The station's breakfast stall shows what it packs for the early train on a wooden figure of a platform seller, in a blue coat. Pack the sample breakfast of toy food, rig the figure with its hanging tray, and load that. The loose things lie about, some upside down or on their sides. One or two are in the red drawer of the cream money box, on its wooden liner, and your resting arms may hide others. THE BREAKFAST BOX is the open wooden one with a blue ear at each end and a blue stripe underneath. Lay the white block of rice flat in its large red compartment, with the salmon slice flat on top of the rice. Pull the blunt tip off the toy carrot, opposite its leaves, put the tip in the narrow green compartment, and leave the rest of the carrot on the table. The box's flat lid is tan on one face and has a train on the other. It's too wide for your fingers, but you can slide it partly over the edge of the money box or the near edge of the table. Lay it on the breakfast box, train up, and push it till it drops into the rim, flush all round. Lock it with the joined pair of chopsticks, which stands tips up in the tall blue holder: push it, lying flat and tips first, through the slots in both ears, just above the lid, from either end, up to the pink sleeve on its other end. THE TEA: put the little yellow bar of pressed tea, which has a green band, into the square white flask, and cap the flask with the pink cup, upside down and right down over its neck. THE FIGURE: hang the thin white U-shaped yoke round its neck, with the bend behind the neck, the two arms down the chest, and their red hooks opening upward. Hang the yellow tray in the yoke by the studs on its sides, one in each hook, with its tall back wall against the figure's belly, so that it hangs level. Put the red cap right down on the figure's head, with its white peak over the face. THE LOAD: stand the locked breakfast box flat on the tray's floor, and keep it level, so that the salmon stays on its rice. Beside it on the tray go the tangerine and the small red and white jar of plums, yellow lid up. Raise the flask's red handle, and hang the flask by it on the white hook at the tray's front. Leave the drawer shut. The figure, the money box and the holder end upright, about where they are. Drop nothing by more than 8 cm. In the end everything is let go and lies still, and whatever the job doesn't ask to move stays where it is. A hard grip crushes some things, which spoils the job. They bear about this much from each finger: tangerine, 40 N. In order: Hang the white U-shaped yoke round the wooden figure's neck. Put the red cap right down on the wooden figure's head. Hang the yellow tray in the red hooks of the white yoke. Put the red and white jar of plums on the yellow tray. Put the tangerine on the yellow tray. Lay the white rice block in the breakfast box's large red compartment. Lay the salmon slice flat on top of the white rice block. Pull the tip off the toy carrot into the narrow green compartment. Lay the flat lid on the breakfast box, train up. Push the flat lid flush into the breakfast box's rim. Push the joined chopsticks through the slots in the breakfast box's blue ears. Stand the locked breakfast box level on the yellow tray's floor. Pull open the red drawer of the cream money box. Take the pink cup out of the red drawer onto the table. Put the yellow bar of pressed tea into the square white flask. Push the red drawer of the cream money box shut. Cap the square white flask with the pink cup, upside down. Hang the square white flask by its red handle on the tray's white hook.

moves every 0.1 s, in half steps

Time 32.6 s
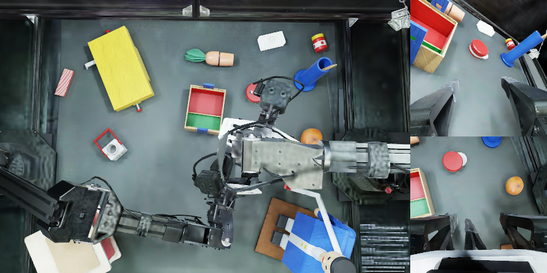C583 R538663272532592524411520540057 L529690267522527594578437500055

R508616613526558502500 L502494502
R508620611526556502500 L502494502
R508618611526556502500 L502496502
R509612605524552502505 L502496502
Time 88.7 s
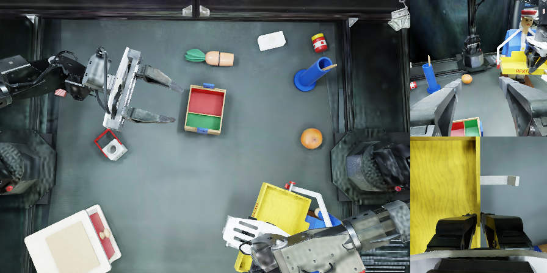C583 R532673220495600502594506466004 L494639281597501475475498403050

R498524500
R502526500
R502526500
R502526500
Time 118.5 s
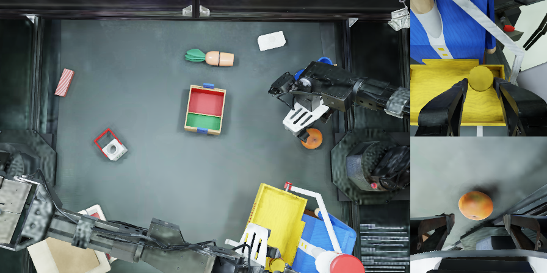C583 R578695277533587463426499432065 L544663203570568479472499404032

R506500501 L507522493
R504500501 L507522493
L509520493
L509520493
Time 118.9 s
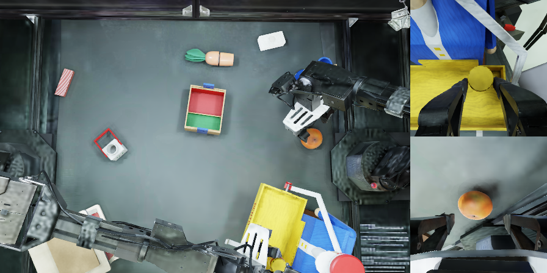C583 R579694277534586462426499433065 L545665202570568479472499404032

L507522493
L507524493
L507520497
L507522497
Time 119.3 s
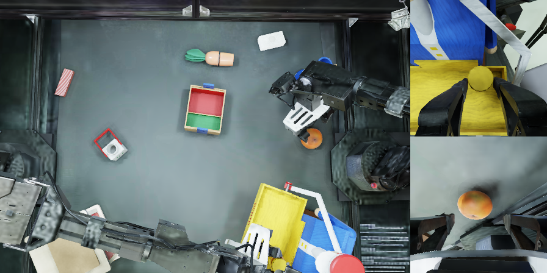C583 R579694277534586462426500433065 L546667202570568479472499404032

L505522497
L505524497
L500528498
L500530498
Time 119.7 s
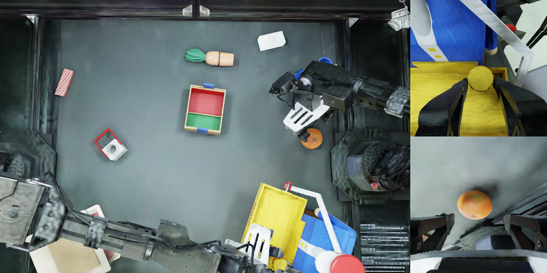C583 R579695277534586462426500433065 L547669201571567478472499404032

L498530500
L496534499
L496536499
L496534499
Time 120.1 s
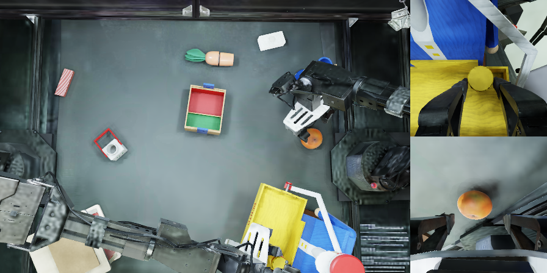C583 R579695277534586462426500433065 L547671201571567478472499404032

L496532499
L498534500
L498532500
L496530499
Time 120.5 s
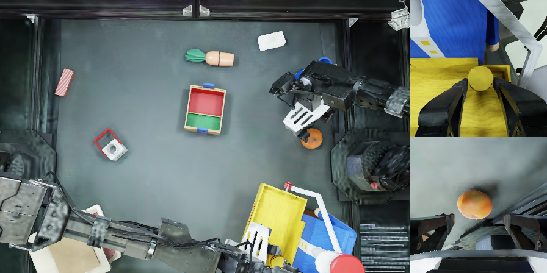C583 R579695277534586462426500433065 L547673201571567478472499404032

L496526499
L496522499
L496520499
L496520499
L496520499
L496520499
L496520499
L496520499
L496520499
L496520499
L496520499
L496520499
L496520499
L496520499
L496520499
L496520499
L496520499
L496520499
L496520499
L496520499
L496520499
L496520499
L496520499
L496520499
L496520499
L496522499
L496522499
L496528499
L496530499
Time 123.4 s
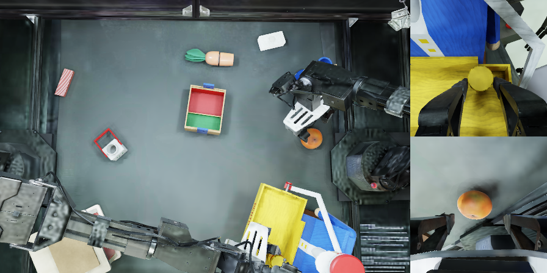C583 R579695277534586462426500433065 L547674201571567478472499404032

L496530499
L496530499
L496528499499498504514
L496522499499498504513
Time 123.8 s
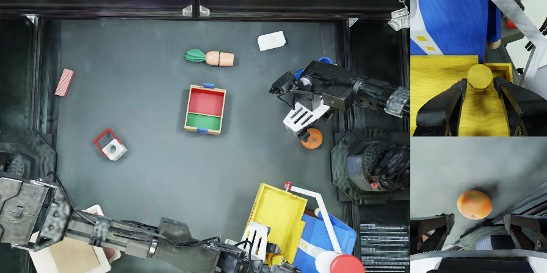C583 R579695277534586462426500433065 L548675201571567478472499404039

L494522499499500504509
L496522501
L494522499
L496522501
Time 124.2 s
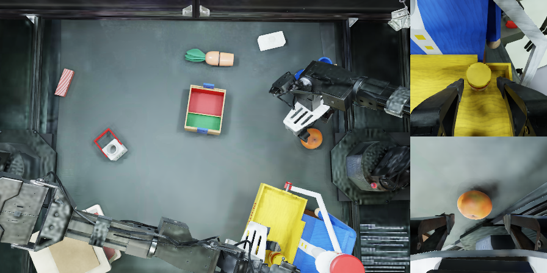C583 R579695277534586462426500433065 L547676201571567478472498404043

L496520501
L496520501
L496518501
L496520501
L496520501
L496518501
L496518501
L496518501
L498514502
L498514502
L498514502
L498514502
L498514502
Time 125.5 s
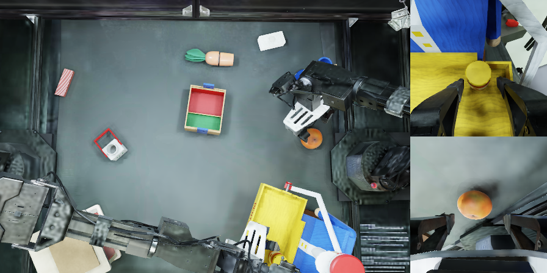C583 R579695277534586462426500433065 L547676201571567478472498404043

L498512502
L498510502
L498504502
L498504502
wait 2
L500506500
L500502500
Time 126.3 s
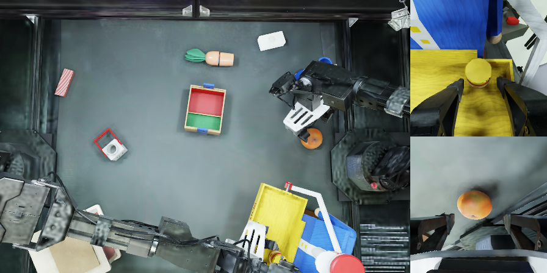C583 R579695277534586462426500433065 L547678201570568478472498404043

hold
R501512494
R498522488
R501530484
R505530485
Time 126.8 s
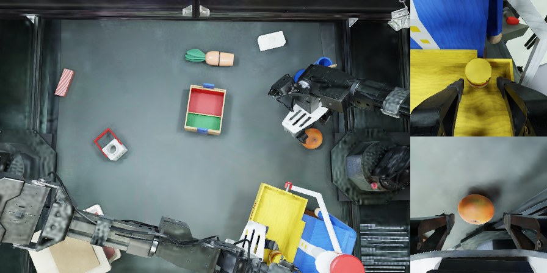C583 R579698276533587463426500433065 L547678201570568478472498404043

R504526487
R504522487
R504518487
R506518487
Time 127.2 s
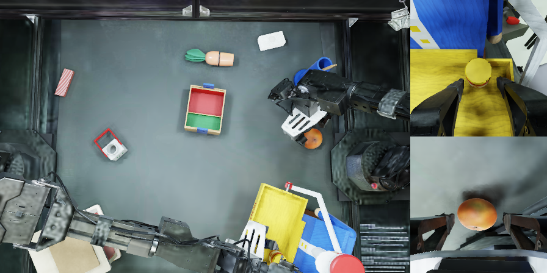C583 R579701275533587463426500433065 L547678201570568478472498404043

R506518487
R506516487
R504510490
R503506492
